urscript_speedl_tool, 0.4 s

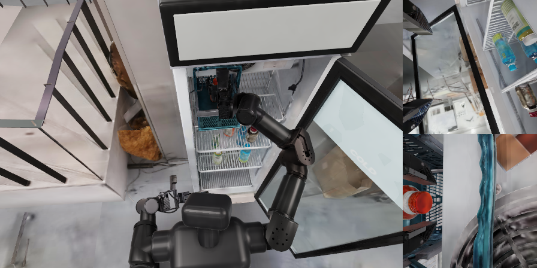R 53 786 777, -8 35 93, 100 -1 9, 65. L -2 1261 375, 91 32 25, 38 -89 -25, 106. Camera 1480, -2 86 52, 100 3 0

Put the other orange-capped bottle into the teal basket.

speedl(in_tool([-0.005, -0.005, -0.264, 0.13, 0.10, -0.05]), a=5) # right
rq_move(98) # right
speedl(in_tool([0.000, 0.000, 0.000, 0.00, 0.00, 0.00]), a=5) # left
rq_move(0) # left
